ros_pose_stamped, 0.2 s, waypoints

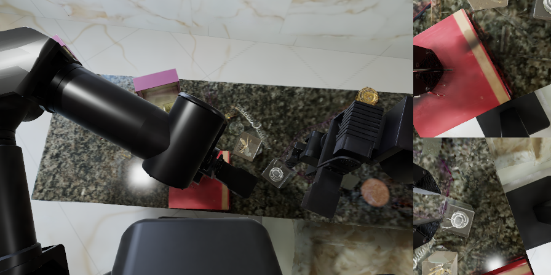R 277 -234 107, 0 0 -100, 34 94 0, 37. L 255 17 38, 0 1 -100, -90 44 0, 3. Camera 143 -13 742, 29 2 -96, 7 -100 0
right_pose: {position: {x: 0.2766, y: -0.2335, z: 0.1068}, orientation: {x: -0.174, y: -0.985, z: -0.002, w: 0.003}}
right_gripper: {position: 0.0368}
left_pose: {position: {x: 0.2545, y: 0.0171, z: 0.0385}, orientation: {x: -0.531, y: 0.847, z: 0.004, w: 0.003}}
left_gripper: {position: 0.0026}

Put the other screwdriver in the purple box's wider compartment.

right_pose: {position: {x: 0.2765, y: -0.2334, z: 0.1068}, orientation: {x: -0.174, y: -0.985, z: -0.002, w: 0.003}}
right_gripper: {position: 0.0367}
left_pose: {position: {x: 0.2554, y: 0.0152, z: 0.0529}, orientation: {x: -0.531, y: 0.848, z: 0.000, w: 0.003}}
left_gripper: {position: 0.0000}
